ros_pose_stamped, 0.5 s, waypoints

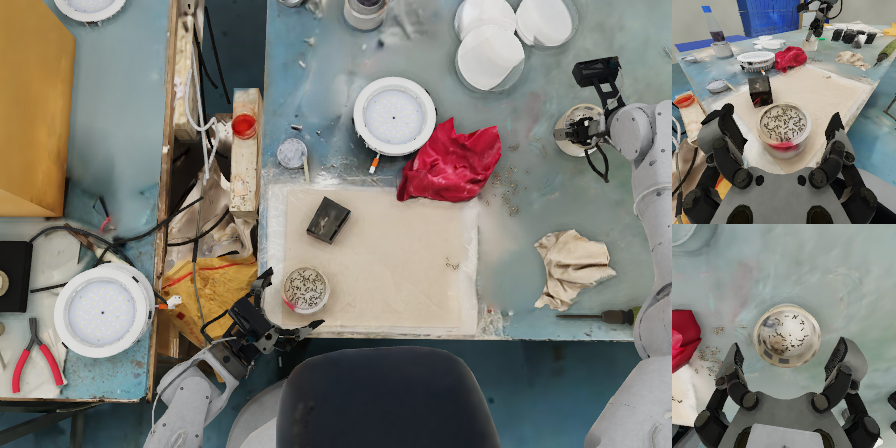R 587 -448 49, 34 6 -94, 18 -98 0, 118. L 287 87 75, 69 -72 -7, -72 -69 0, 111. Camera 196 24 1219, 18 0 -98, -2 -100 0
right_pose: {position: {x: 0.5866, y: -0.4484, z: 0.0494}, orientation: {x: -0.981, y: -0.090, z: -0.174, w: 0.017}}
right_gripper: {position: 0.1180}
left_pose: {position: {x: 0.2868, y: 0.0868, z: 0.0745}, orientation: {x: 0.674, y: -0.286, z: 0.626, w: 0.269}}
left_gripper: {position: 0.1107}

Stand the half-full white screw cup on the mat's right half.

right_pose: {position: {x: 0.5904, y: -0.4475, z: 0.0394}, orientation: {x: -0.981, y: -0.090, z: -0.173, w: 0.017}}
right_gripper: {position: 0.1182}
left_pose: {position: {x: 0.2745, y: 0.0999, z: 0.1128}, orientation: {x: 0.674, y: -0.288, z: 0.625, w: 0.269}}
left_gripper: {position: 0.1122}
